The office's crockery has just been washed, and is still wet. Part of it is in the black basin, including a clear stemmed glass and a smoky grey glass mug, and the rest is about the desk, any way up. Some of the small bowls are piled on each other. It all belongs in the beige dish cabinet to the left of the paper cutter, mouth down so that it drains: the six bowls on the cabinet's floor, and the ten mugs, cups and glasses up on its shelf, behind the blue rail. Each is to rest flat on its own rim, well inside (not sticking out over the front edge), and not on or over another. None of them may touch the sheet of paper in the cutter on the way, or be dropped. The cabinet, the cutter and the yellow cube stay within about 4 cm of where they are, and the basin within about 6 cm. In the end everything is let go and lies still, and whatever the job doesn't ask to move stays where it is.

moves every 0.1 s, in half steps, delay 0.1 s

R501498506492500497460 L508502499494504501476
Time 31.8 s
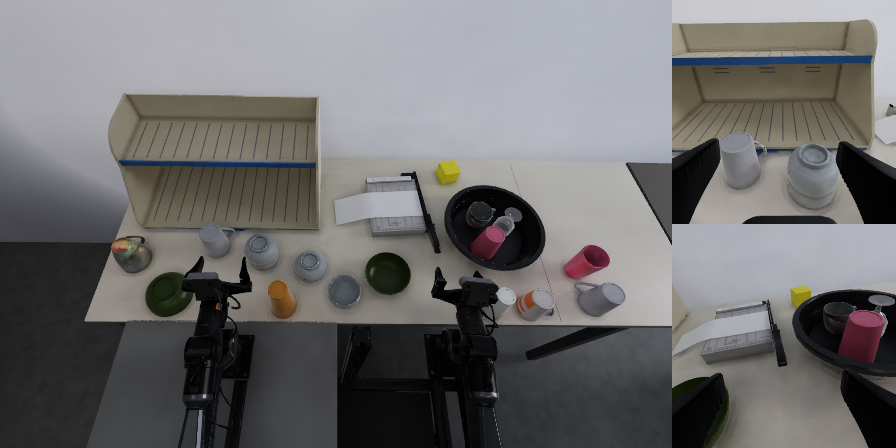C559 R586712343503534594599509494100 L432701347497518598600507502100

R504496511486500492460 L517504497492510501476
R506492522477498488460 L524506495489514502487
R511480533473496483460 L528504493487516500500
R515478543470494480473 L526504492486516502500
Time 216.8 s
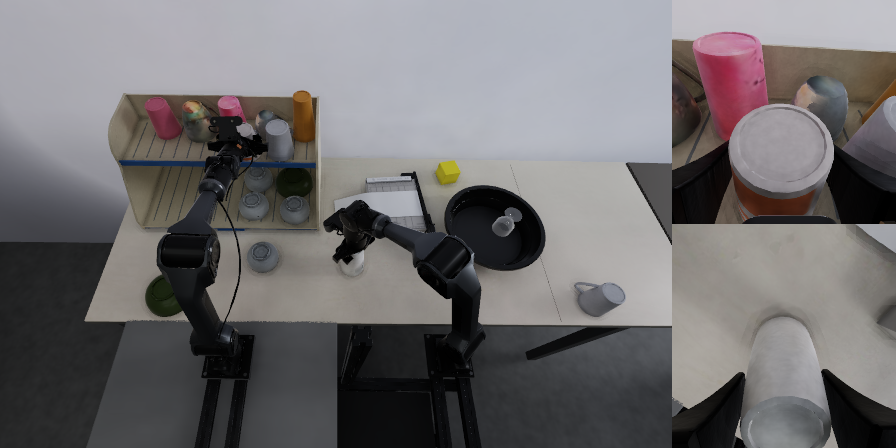C559 R519733365500600499573501568072 L437682438502543590600499498079

L500510497
L501514496
L501514496
L501514496
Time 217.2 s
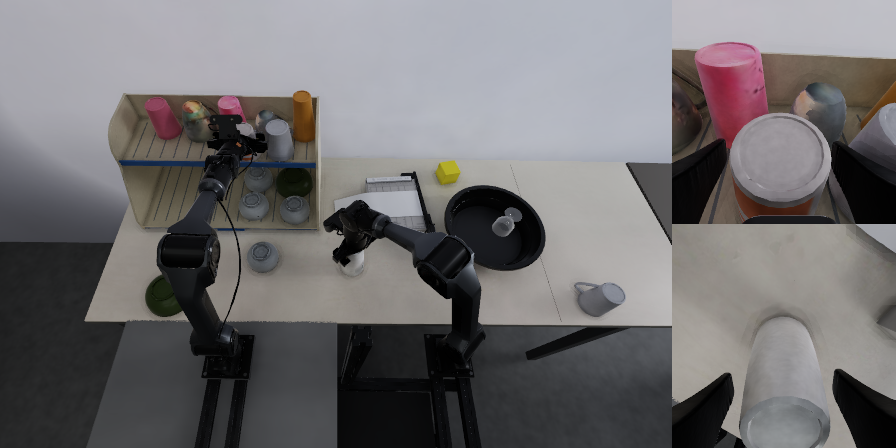C559 R519733365500600499573501568085 L437681438502542591600500498089

L501512496
L500510497
R509482492 L499498477
R517466483 L498488459
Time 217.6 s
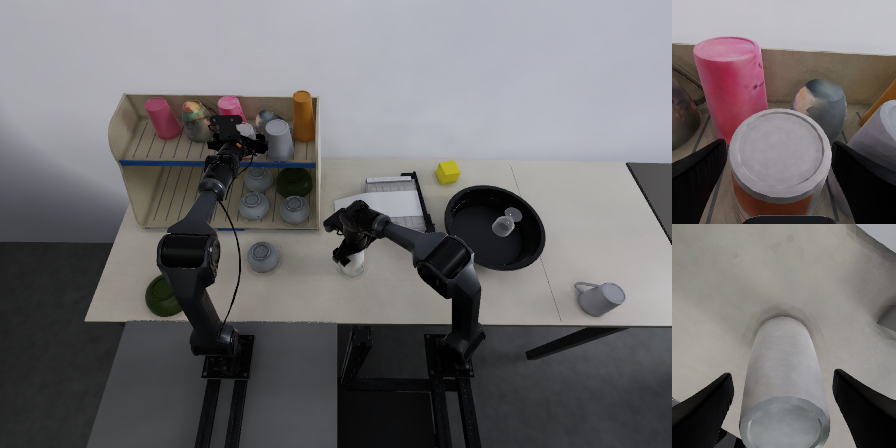C559 R519733365500600499573501568085 L438682438502544590600499498089

R531450468497502500500 L499484434499500502500
R543442459496502502500 L500480423500502503500
R559448457493504502507 L509488424499504504500
R568456458492506501507 L516494432501506506500
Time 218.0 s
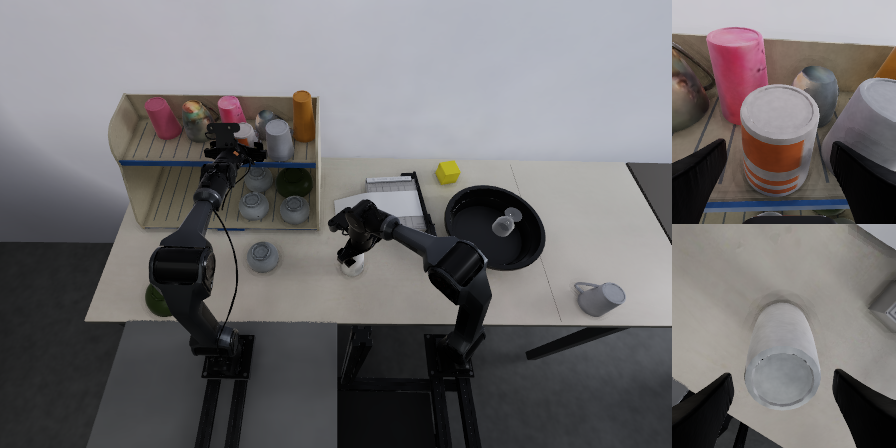C559 R523726362499600500573501568087 L438681427502546589600500497089

R575464466492506504500 L523502442500508503492
R580470469492506504500 L528504449500508503492
R582476476494508505500 L530504455502510504500
R583480482495508504500 L532502457502508501500
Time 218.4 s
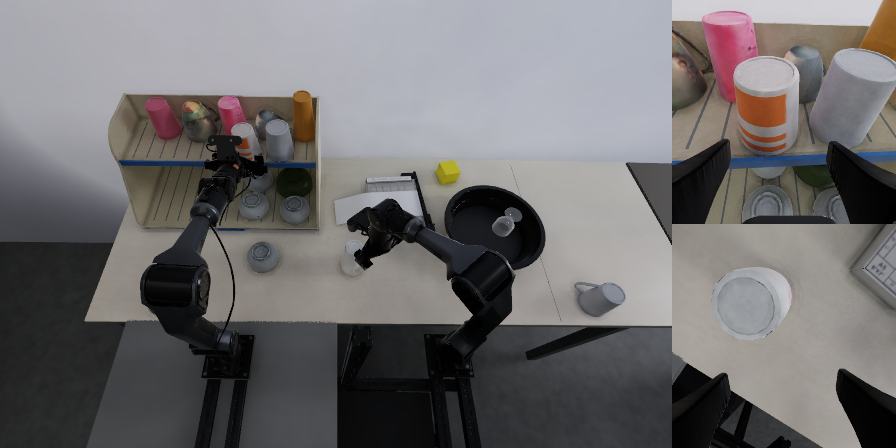C559 R535721357497600497576504565092 L441683417505548588600501494082

R584486487495508504500 L531504461503508502500
R584488490496510505500 L533504462503510502500
R585490493496510505500 L535506466504510501500
R584492495498510503500 L535506469503510500500
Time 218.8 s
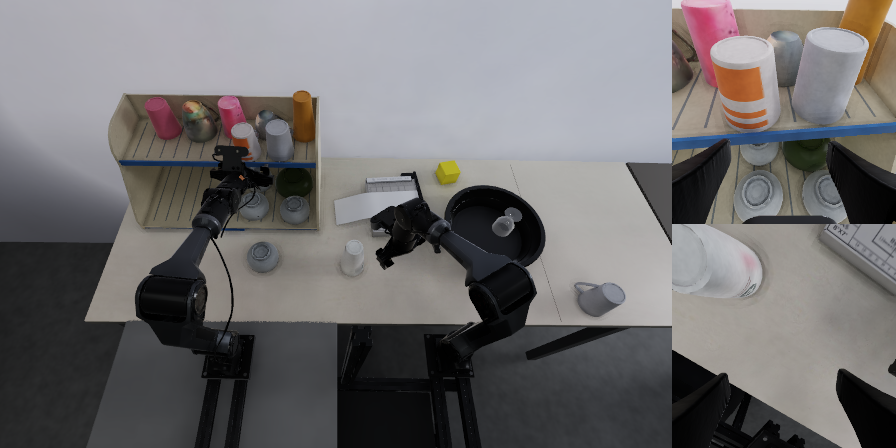C559 R549719357496600496580505559092 L445685411509549587599502489082

R582494493498510503500 L536506472503510500500
R583494492498510503500 L536508472503510500500
R582494491499510504500 L537508473504510501500
R582496491499510504500 L539508474504512501500
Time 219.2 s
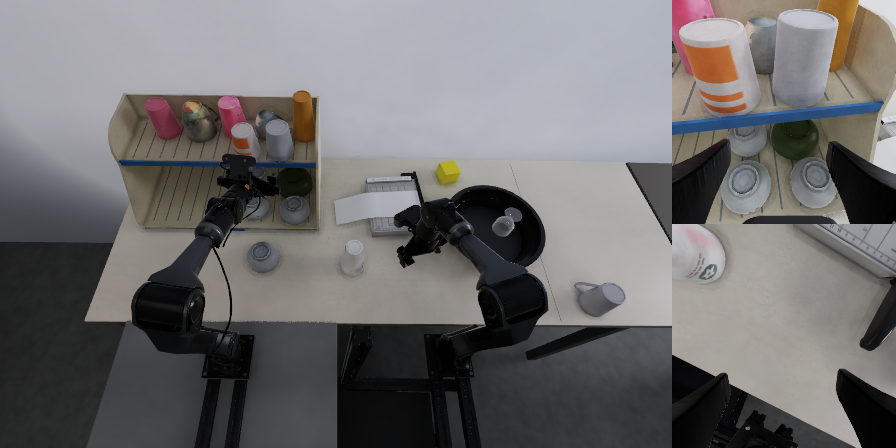C559 R564719357495600497584506553092 L451688405513550586599502483082

R581496488499512504500 L541508475503512500500
R580496487501512506500 L539508477503512500500
R580496487501512506500 L539508477503512500500
R578494485501510506500 L539508477504512498500
